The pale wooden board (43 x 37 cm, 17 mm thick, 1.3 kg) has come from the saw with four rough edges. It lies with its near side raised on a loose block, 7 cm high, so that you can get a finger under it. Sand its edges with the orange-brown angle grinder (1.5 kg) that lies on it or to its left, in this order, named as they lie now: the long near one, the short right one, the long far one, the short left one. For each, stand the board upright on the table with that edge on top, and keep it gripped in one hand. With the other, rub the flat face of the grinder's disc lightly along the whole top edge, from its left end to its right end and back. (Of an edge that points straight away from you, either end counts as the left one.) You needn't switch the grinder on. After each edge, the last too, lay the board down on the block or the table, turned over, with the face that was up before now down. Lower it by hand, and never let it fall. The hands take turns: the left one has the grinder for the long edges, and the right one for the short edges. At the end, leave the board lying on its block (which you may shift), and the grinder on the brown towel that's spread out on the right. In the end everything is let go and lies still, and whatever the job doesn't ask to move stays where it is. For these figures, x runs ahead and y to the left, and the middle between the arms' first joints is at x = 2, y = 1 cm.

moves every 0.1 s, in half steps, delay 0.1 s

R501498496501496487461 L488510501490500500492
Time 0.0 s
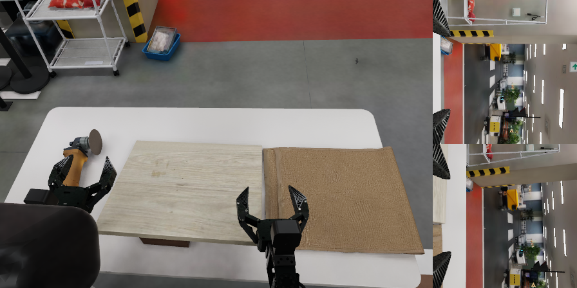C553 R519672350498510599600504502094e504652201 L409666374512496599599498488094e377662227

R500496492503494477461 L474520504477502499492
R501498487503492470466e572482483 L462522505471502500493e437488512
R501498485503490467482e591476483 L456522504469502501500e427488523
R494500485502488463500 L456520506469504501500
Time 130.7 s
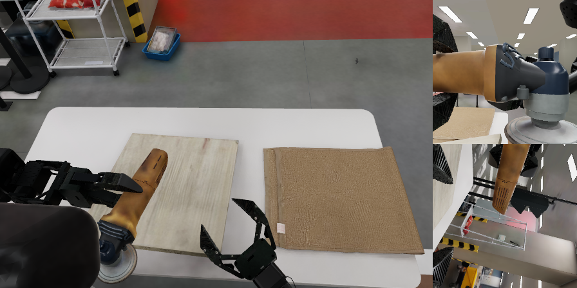C553 R485665330438490578577472558085e545641206 L455651329599503486496600497050e341641284

R485484507528488477500
R485486507528488477500
R483486508528486477500
R483486508528486477500
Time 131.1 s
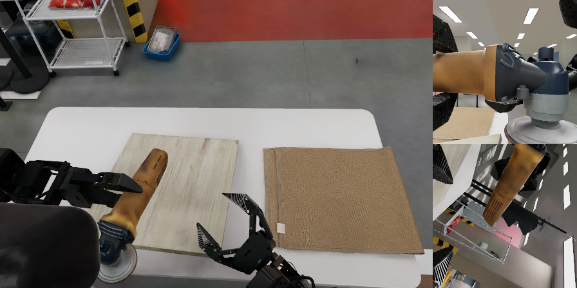C553 R481662331429487569564448557085e546644212 L455651329599503486496600497050e341641284

R485486507528488477500
R485486507528488477500
R483486508528486479500
R483484508528486479500
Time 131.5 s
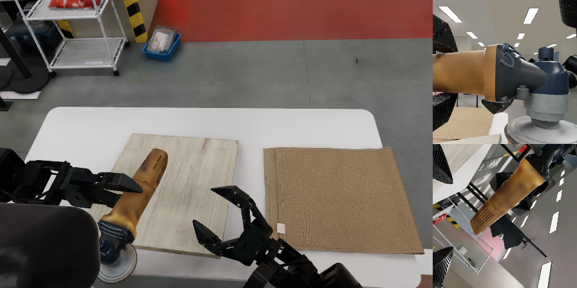C553 R477659331420486558549428550085e547648220 L455651329599503486496600497050e341641284

R483486508528488477500
R483484508528488477500
R484484510528486479500
R483484508528486479500
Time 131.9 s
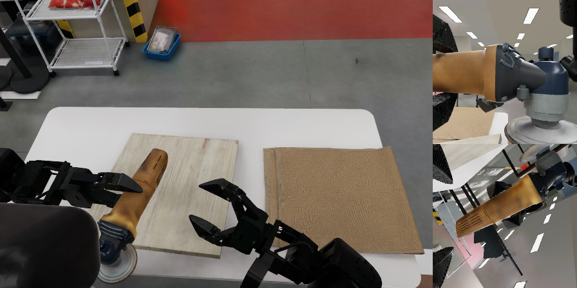C553 R472656332412489547531413538085e548650228 L455651329599503486496600497050e341641284

R483484508528488479500
R481484506528486479500
R483482508528486479500
R483484508528486477500
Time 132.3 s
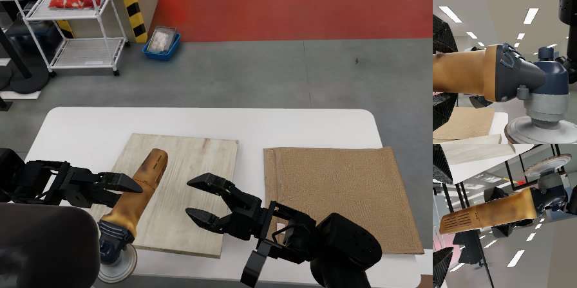C553 R468653332407495536514403521085e549651237 L455651329599503486496600497050e341641284

R481484506528486477500
R479482505530486479500e498502546
R488488503518492488500
R497492505
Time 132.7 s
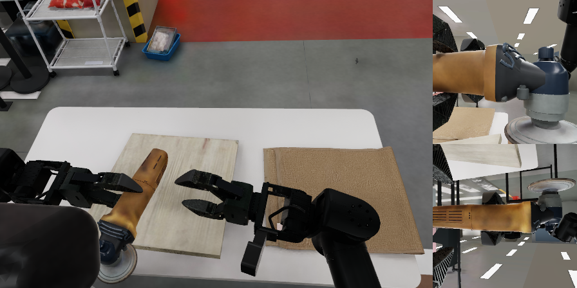C553 R464651333404503527497400503085e550651246 L455651329599503486496600497050e341641284

hold
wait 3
R479498507500500502500
R457496510503500505500
R443496509503500505500
